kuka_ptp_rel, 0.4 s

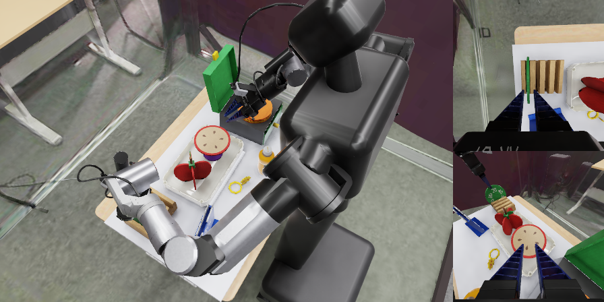R joints -3 -38 18 -130 -46 54 -105, 355 -81 212, 53 62 -58, 76 -65 0, 26. L joints -30 59 -23 -91 57 77 67, 425 357 150, 27 -1 -96, -2 -100 1, 23. Camera -57 585 1182, 29 -47 -84, -85 -53 0

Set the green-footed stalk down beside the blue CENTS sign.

R: GRIP(26.4)
L: PTP_REL {A1 4.45, A2 2.97, A3 2.09, A4 -12.84, A5 1.18, A6 -0.91, A7 -0.18}
L: GRIP(29.9)
